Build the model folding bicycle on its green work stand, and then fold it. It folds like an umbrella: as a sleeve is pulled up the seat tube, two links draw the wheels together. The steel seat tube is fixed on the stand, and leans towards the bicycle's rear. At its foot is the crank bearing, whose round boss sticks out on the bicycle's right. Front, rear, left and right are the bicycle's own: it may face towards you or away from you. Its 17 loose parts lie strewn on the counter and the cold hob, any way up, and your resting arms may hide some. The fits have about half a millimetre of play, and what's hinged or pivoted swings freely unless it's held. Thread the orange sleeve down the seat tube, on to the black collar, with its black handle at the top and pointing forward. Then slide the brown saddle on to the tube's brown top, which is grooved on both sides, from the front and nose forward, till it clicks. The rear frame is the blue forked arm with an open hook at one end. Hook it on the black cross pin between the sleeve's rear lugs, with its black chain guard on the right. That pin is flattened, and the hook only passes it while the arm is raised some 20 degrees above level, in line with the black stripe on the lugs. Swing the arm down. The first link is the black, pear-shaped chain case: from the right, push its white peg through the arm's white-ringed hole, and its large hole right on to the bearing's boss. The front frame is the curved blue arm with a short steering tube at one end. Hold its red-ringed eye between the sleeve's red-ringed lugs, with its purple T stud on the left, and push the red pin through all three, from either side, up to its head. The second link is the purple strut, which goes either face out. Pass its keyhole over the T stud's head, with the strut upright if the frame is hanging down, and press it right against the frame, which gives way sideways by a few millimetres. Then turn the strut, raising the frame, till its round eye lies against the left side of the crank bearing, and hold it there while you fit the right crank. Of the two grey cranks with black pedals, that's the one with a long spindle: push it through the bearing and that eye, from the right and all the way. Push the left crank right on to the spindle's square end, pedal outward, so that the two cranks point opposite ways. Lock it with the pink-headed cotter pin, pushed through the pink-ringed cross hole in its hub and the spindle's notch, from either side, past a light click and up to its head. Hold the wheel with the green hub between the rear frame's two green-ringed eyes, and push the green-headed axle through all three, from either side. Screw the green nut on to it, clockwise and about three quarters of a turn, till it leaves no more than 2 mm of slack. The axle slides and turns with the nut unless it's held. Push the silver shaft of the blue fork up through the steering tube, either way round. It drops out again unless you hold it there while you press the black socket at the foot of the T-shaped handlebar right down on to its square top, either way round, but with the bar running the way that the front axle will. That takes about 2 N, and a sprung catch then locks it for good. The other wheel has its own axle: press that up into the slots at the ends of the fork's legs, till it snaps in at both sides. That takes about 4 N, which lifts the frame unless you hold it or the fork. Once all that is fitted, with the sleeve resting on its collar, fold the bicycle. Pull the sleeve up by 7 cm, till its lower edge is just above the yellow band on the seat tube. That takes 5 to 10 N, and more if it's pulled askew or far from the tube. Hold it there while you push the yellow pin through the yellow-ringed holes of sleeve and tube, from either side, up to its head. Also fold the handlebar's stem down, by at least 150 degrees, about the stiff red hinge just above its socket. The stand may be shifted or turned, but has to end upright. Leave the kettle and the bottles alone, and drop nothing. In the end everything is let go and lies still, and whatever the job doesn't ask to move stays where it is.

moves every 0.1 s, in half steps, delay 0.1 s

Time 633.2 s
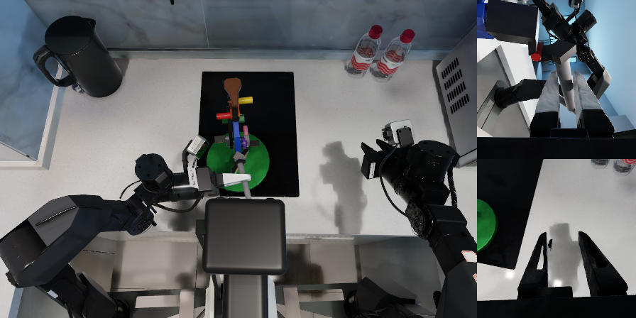C571 R579673316485562577598500518029 L508660292599494509495401484011

L496528499549500511500
L497526503551498510500
L498528506551496510500
L499528510551494510500
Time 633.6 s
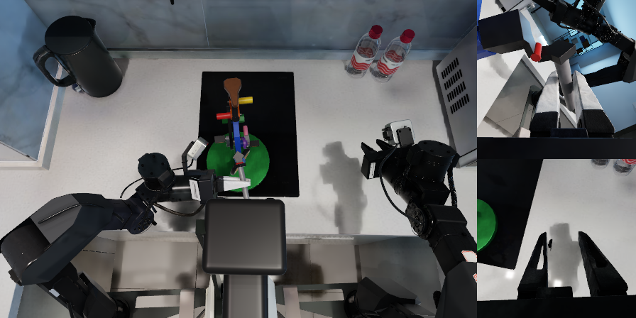C571 R579673316485562577598500518029 L508664291600498506502415448011

L498526512553494511500
L495526515551492510500
L495524517551492510500
L496522520553494511500
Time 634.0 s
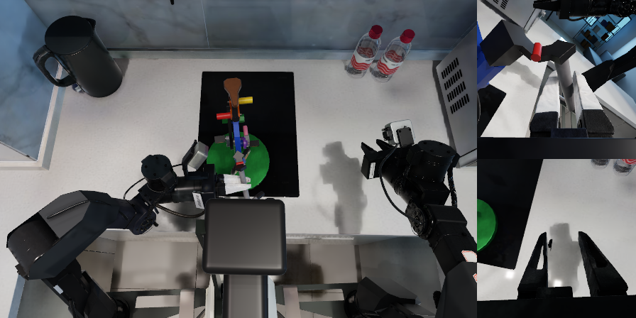C571 R579673316485562577598500518029 L508668292600501509508442419011

L495520522553494511500
L495518523551492510500
L494516525552492508500
L494510525546494506500
